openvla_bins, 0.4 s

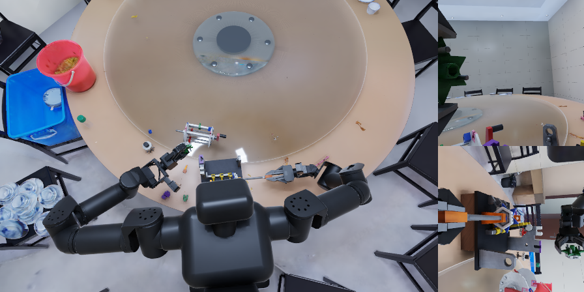R 256 158 1155, -96 18 22, -10 -94 33, 14. L -146 8 1009, 77 -62 15, 2 25 97, 83. Camera 1258, -2 -33 -94

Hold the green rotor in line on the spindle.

128 128 128 128 128 128 0 145 132 118 148 104 176 101
